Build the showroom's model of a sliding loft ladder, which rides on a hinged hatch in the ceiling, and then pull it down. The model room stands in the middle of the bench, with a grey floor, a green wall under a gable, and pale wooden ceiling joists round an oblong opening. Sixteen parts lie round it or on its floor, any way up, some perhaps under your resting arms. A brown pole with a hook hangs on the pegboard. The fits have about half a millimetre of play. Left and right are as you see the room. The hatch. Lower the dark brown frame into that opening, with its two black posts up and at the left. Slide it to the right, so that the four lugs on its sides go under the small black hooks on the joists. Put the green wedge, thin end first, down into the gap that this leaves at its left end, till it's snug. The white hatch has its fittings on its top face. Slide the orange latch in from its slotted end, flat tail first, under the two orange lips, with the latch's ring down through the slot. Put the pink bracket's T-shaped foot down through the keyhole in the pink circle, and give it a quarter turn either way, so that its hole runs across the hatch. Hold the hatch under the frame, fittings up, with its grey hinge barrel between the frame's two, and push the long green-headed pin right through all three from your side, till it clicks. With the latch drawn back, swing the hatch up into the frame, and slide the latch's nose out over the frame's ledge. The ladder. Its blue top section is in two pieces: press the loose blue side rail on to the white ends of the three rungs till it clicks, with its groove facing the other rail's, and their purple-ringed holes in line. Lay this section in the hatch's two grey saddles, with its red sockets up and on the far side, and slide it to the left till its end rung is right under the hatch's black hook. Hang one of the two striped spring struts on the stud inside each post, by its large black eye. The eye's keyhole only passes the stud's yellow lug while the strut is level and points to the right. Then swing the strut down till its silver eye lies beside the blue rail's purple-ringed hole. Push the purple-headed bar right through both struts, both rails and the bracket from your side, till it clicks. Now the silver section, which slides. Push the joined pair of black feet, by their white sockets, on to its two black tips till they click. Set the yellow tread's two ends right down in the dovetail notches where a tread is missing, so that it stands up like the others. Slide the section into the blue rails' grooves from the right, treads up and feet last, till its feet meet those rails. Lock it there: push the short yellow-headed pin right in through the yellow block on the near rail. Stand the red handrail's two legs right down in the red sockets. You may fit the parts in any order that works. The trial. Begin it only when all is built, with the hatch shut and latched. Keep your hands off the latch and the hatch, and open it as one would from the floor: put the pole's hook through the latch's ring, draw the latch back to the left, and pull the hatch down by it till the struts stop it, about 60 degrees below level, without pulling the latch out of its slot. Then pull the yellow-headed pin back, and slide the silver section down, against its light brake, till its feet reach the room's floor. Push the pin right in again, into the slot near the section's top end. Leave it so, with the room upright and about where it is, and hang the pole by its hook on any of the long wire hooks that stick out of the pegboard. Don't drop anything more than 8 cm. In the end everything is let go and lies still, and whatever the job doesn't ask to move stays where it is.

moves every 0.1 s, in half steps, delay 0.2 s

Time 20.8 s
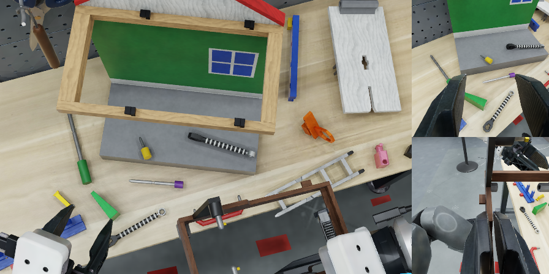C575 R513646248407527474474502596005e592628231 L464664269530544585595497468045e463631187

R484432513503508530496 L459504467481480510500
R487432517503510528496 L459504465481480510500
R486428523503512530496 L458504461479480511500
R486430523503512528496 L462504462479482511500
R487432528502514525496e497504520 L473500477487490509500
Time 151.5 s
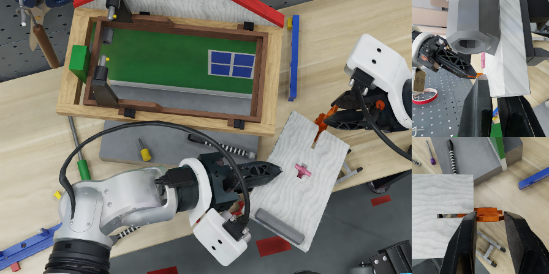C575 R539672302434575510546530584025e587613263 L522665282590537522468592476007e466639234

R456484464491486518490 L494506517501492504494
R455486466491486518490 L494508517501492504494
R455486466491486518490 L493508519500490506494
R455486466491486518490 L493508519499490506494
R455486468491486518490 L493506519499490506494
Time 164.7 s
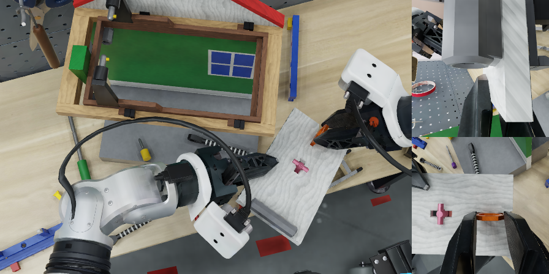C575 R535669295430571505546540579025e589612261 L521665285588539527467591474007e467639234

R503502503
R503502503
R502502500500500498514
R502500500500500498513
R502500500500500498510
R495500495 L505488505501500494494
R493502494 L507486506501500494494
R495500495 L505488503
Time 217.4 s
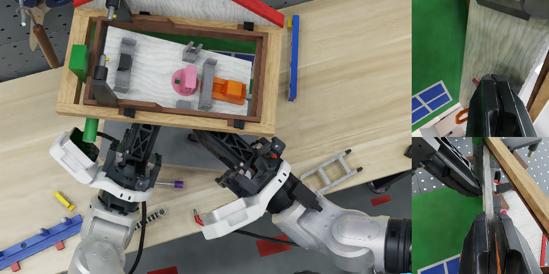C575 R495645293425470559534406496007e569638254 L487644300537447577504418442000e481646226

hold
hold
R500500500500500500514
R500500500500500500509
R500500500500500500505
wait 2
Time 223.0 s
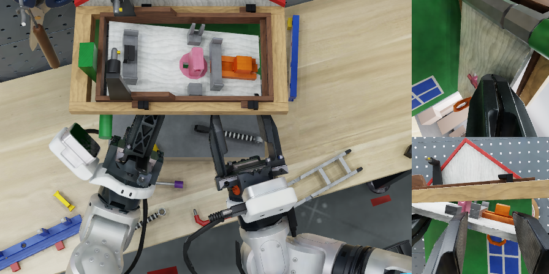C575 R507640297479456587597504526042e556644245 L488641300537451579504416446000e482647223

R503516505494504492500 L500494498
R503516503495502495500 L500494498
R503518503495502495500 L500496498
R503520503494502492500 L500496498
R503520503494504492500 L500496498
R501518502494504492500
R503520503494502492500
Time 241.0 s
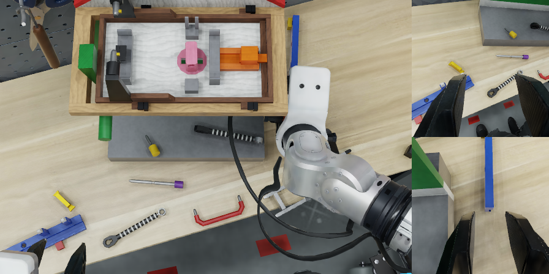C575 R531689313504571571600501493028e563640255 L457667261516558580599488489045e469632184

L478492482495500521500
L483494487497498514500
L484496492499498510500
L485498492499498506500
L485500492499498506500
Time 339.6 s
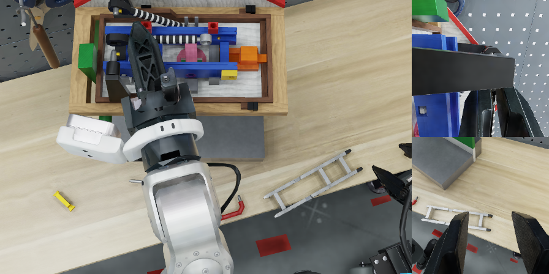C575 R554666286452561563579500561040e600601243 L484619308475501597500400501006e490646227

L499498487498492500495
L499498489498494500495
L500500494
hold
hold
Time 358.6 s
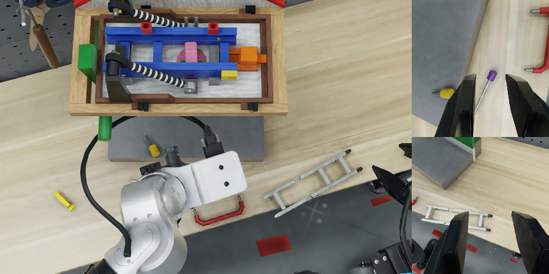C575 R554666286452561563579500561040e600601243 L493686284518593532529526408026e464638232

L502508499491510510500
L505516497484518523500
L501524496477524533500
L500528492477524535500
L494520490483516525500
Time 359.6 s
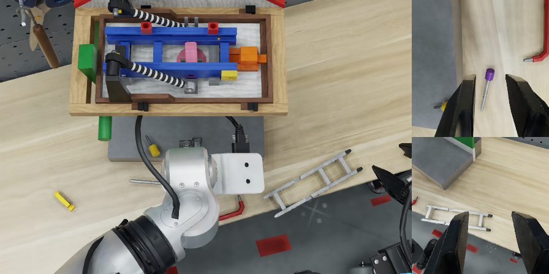C575 R554666286452561563579500561040e600601243 L494690284495599513503513401027e470634245

L479502501484514529500
L484502500491510518500
L487502501495504511500
L493500502
L491498504
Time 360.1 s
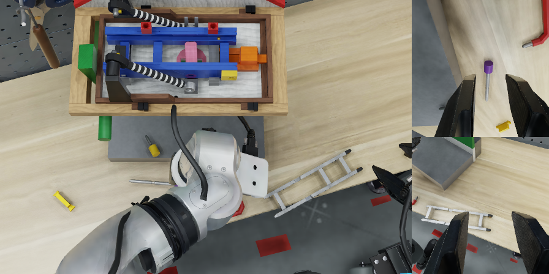C575 R554666286452561563579500561040e600601243 L492691284479598503489501401027e475631250

L497498503
L497498503
L497498503
hold
hold
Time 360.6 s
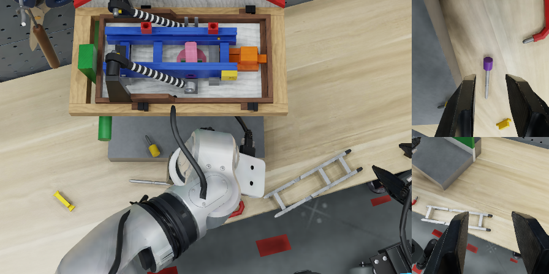C575 R554666286452561563579500561040e600601243 L491691284478597503489500401027e476631250

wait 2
L500510500
L500520500500498498500
L498524500
L498516500
L498512500
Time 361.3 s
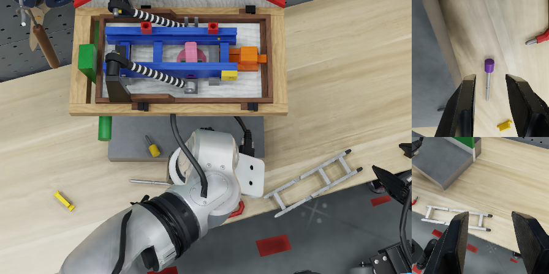C575 R554666286452561563579500561040e600601243 L490693284477597502490500401027e476631250

L498514500
L496518499
L496518499
L497514497
L499510498
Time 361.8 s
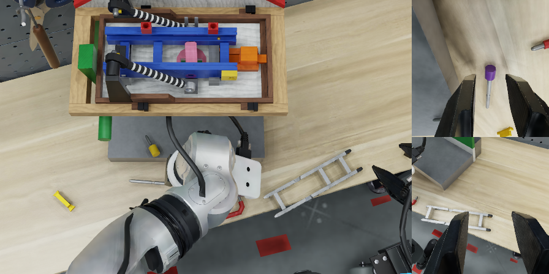C575 R554666286452561563579500561040e600601243 L490697284478597503490500400027e477632250

L500506498
hold
hold
hold
L500502498500498500474
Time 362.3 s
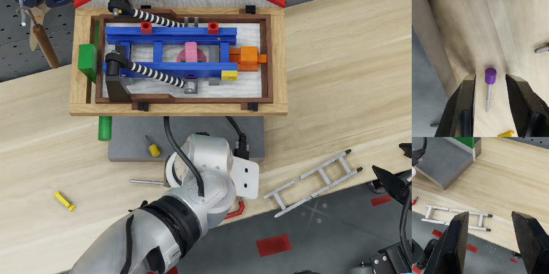C575 R554666286452561563579500561040e600601243 L489697284478597503490500400027e478633249

L502500499500498500474
L500500500500498500487
L500500500500500500493
L498500500500500500493
L500500500500500500492
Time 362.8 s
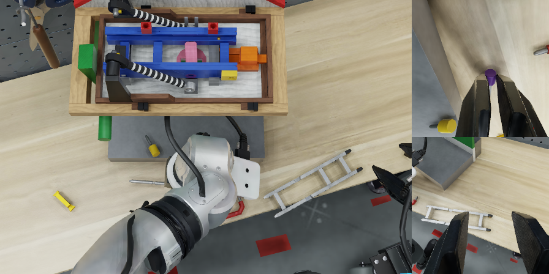C575 R554666286452561563579500561040e600601243 L490698284478598502491500400009e478633249

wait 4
R482484508512498509507 L500486498
R463470517525496517507 L501470494
R448456520534494521513 L504458493
R445448521538492520510 L503454495
R444442517538490520513 L505462495507510496492
R443440514538490522508 L505468497511520488492
R444436508538490522510 L505464495517530484492
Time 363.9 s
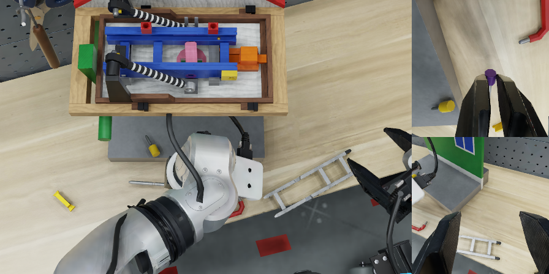C575 R544658290442539572578498563059e599608241 L490691282479598503490501401009e472631249

R445434505538490522507 L512456493519536480492
R447432499538490520500 L520444493521540481492
R446430494538490520500 L523440491521540481492e445470482
R445426488538488520500 L525438492523542483492e451466483
R446422484538488522500 L524440487519542484492
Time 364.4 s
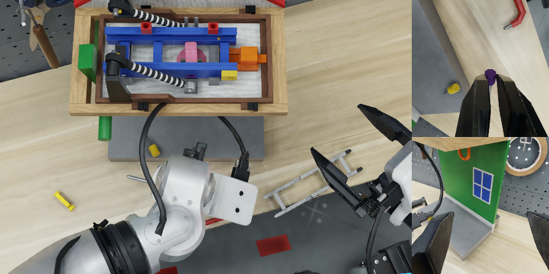C575 R534647291435513574574494566069e598616240 L490683280491598516470513405009e461628245

R464446487525492515500 L520440487518544486492
R482472491512496509500 L513436491517544484492
R493486496505498503500 L508430494518542480492
R494490499 L506426493518542478492
R494490499 L507424489519542476492
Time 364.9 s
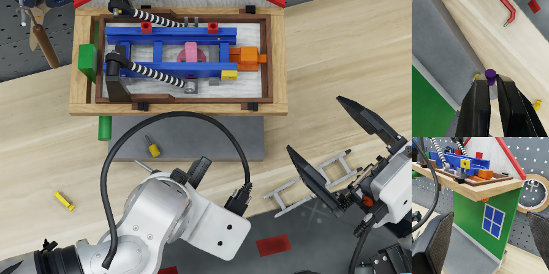C575 R526637289431494572572489569069e596621239 L491669278510595530445531423009e449618238

R494490499 L508424484519542476492
R497492497 L516424477516542477492
R498496500 L521424474518544480492
L524426471517544482492
L522428471517542484492
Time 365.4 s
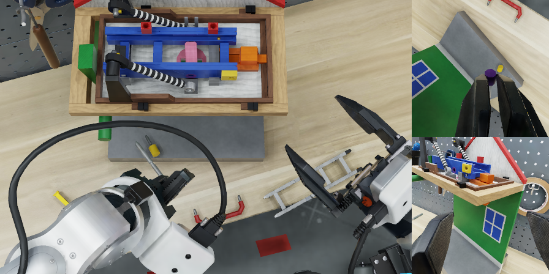C575 R526636289430492571572489569069e595621239 L491654275534587536431549447009e441605227

L524430469517542484492
L522434471515542483492
L518436480515542483492
L513436489517540484492
L505456497511524488492
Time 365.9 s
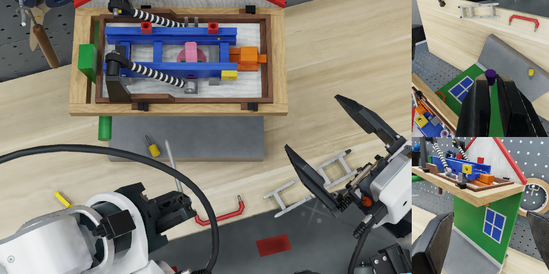C575 R526636289430492571572489569069e595621239 L495639268555578531424562478009e440597222

L499468512509516490492
L499472527507514489492
L498472532507514489492
L495478528506510491492
L492482523506506493492
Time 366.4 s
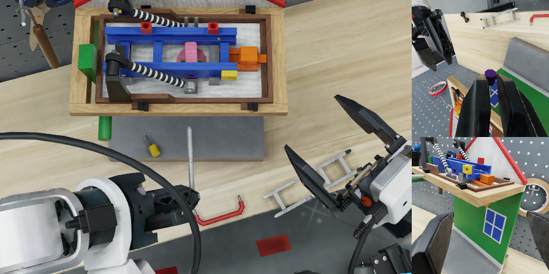C575 R526636289430492571572489569069e595621239 L497632270565571526427569496009e440596223

L495490519505502495492
L495498519
L496502517
L496504517
L496504516
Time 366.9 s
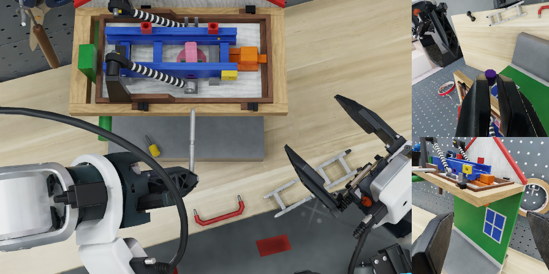C575 R526636289430492571572489569069e595621239 L497632274569568524429571502009e441599228

L497500512
L496498507
L497496505
L497496505
L499496504
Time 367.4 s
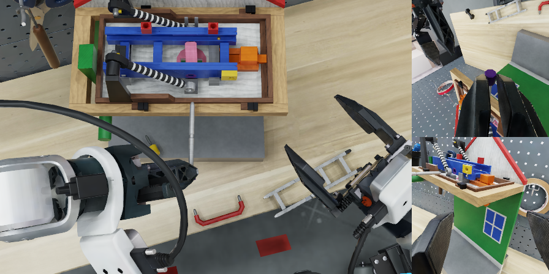C575 R526636289430492571572489569069e595621239 L497633275569568524429570502009e441600229

L499496504
L499496504
L499496504
L500496502
L502496500
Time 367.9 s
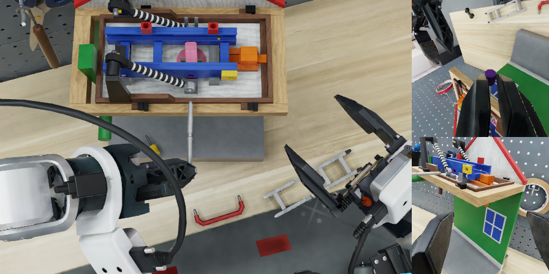C575 R526636289430492571572489569069e595621239 L496633276569568525429571501009e441600229

hold
hold
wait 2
L499500506
L499500512499500504492
L499502512
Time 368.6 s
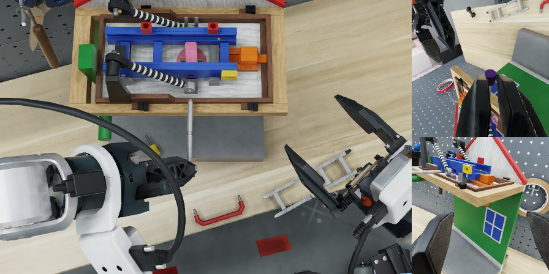C575 R526636289430492571572489569069e595621239 L496632276569568525430571501009e441600229

L499504506
L496506499
hold
hold
hold
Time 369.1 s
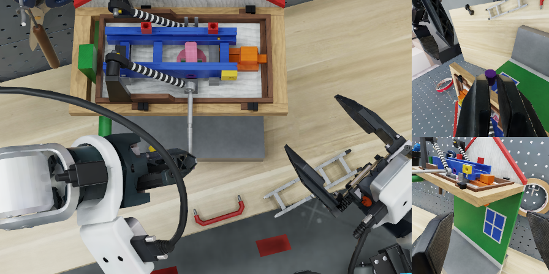C575 R526636289430492571572489569069e595621239 L496632278568569525429570501009e442600231

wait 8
L500498500
hold
hold
hold
hold
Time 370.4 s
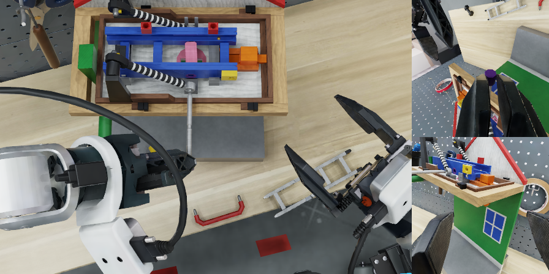C575 R526636289430492571572489569069e595621239 L496632278568569525429570501009e442600231

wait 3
L500500506
L501500511
L500500515
L501502513
L502502515
L502500515
L502500509
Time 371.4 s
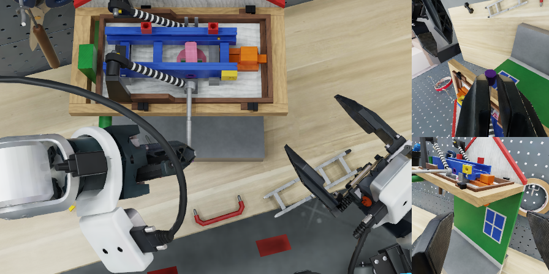C575 R526636289430492571572489569069e595621239 L496632280568569525429570500009e442601233

hold
hold
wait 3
L500500506
L501502511502500499492
L500502515
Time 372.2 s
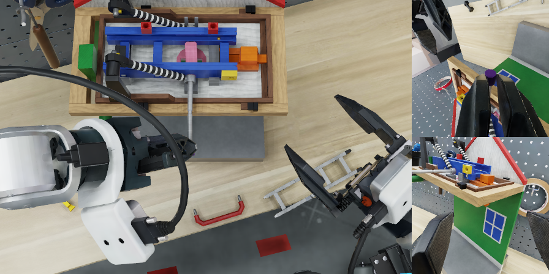C575 R526636289430492571572489569069e595621239 L496632281568569525429570501009e443601235

L498500514
L499500510
L499500504
hold
hold
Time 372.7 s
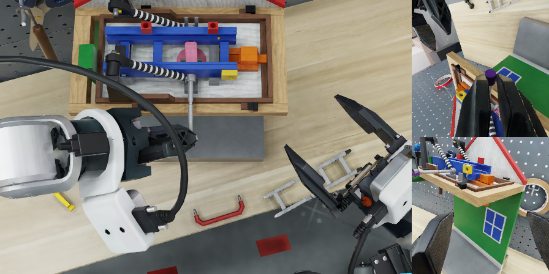C575 R526636289430492571572489569069e595621239 L497632284569568525429571501009e444602236

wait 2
L500500506
L501500513
L499500512
L499500512
L500500515500500498492
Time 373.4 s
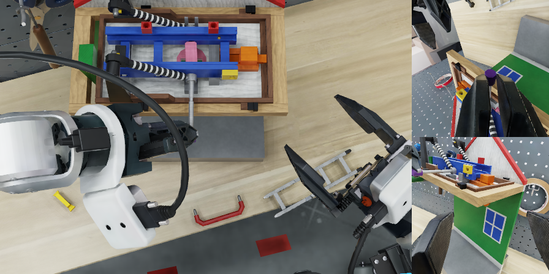C575 R526636289430492571572489569069e595621239 L497632285568568526429571501009e444602237

L501500513
L500500506
hold
hold
hold
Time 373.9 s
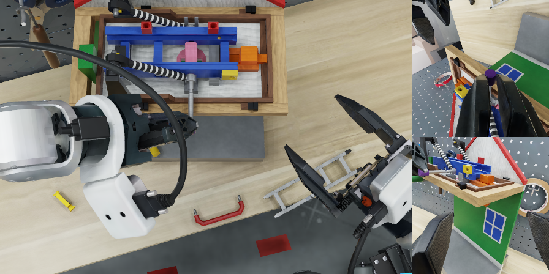C575 R526636289430492571572489569069e595621239 L497632287569568526430571501009e445602239

hold
hold
L500498500502500500514
L500500500502502500514
L500498500500500500510
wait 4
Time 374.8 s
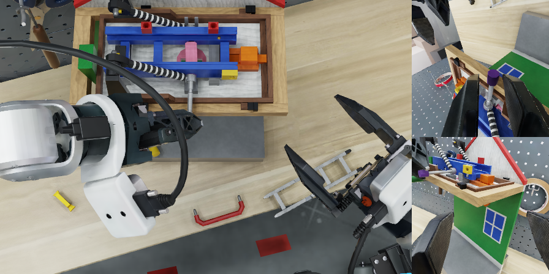C575 R526636289430492571572489569069e595621239 L497632287569568526430571502021e445602239

hold
hold
hold
L490492498
L481484493
L476476490
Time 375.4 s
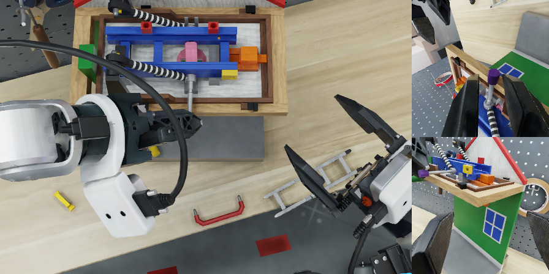C575 R526636289430492571572489569069e595621239 L496632287569568526430571501021e445602238

L474476487
L486488488501488490500
L497500489501476482500
L508500494502480484500
L510492501506492493500
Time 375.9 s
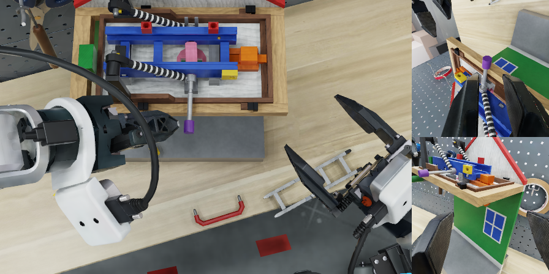C575 R526636289430492571572489569069e595621239 L491629285569565531433574494021e443600235

L507492504
hold
hold
hold
hold
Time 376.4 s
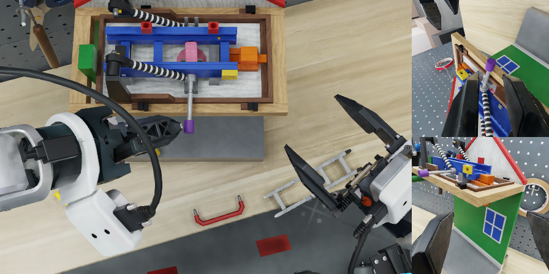C575 R526636289430492571572489569069e595621239 L492628285570562535435576493021e442600231

hold
Le503530505
Le508560510
L500492502e515576514
L494484507e522574518
